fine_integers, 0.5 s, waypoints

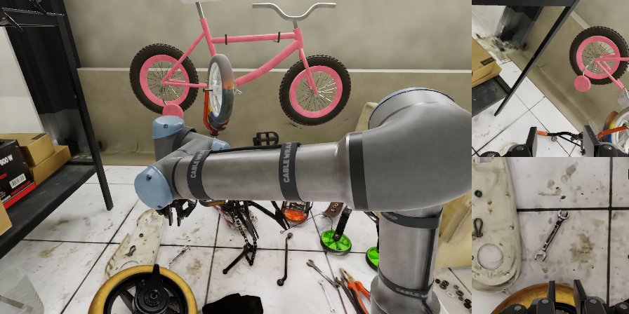R 456 76 206, 7 6 -100, -21 -97 -8, 21. L 444 283 736, 84 4 -55, 38 -76 52, 48. Camera -127 -11 705, 88 -15 -45, -17 -99 0
45583,7576,20589,-30524,3338,-933,2128,44423,28278,73626,23666,8915,13036,4824

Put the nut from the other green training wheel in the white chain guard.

43848,-13271,25628,-30724,3806,-444,2151,44420,28281,73628,23668,8911,13030,4821
